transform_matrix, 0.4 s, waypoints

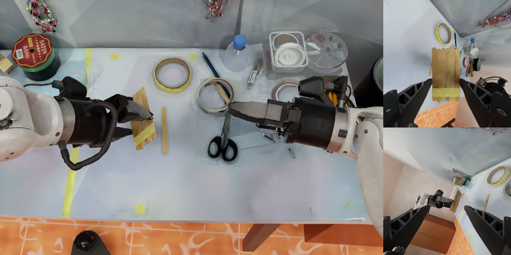R 418 -103 189, 18 98 0, 37 -7 -93, 77. L 410 75 133, 35 -64 -68, 24 -64 73, 57. Camera 101 -43 814, 42 2 -91, 6 -100 0
right matrix: 0.914 0.365 0.178 0.418 -0.165 -0.066 0.984 -0.103 0.371 -0.929 -0.001 0.189; gripper: 0.077
left matrix: 0.907 0.242 0.346 0.410 0.417 -0.644 -0.642 0.075 0.068 0.726 -0.685 0.133; gripper: 0.057

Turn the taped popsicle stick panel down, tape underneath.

right matrix: 0.954 0.244 0.176 0.423 -0.171 -0.044 0.984 -0.080 0.248 -0.969 0.000 0.192; gripper: 0.076
left matrix: 0.917 0.158 0.366 0.409 0.397 -0.458 -0.796 0.059 0.042 0.875 -0.483 0.157; gripper: 0.050
